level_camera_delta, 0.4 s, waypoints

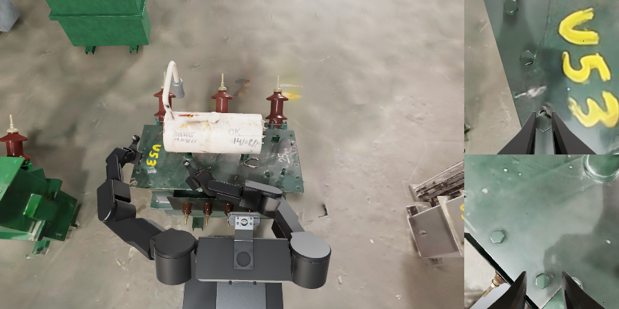R -168 1208 501, -37 87 33, 72 5 69, 33. L -464 1225 634, 14 91 40, 95 0 -32, 15. Camera 1251, 2 88 47, 100 -2 0

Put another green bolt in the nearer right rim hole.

R504514494497501499501 L500500500500500500485
